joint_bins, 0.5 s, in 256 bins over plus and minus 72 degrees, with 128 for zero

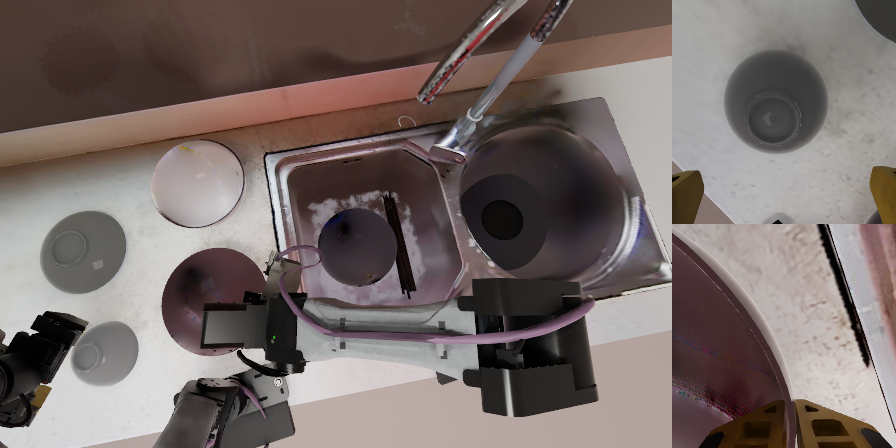R joints 73 101 64 -34 4 102, 122 129 59, 16 28 -95, -47 -82 -33, 4. L joints 55 77 60 -64 1 5, 143 433 136, 10 12 -99, 77 -64 0, 86. Camera 98 3 699, 22 -7 -97, -29 -96 0

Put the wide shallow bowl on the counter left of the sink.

128 128 128 128 128 128 0 128 128 128 128 128 128 231
